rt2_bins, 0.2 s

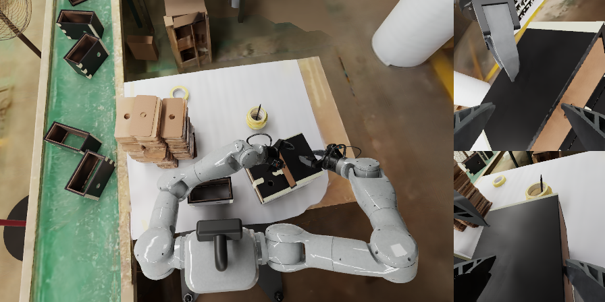R 355 -393 251, 53 54 -65, 37 -84 -39, 79. L 353 -303 257, 8 -81 -59, -67 39 -63, 78. Camera 46 -18 1278, 32 -2 -95, -5 -100 0

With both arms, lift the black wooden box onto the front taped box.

0 125 135 128 130 129 130 8 125 135 128 128 128 128 6
